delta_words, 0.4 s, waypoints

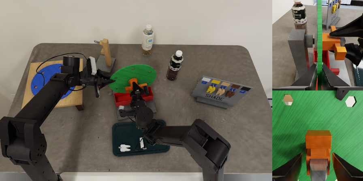R 2 693 417, -21 1 98, -1 -100 1, 44. L -94 665 430, 90 38 21, 23 -1 -97, 5. Camera 873, 1 87 50, 100 -1 0

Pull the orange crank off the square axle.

R right 1 close 26 L right 0 tipaway 0 close 5
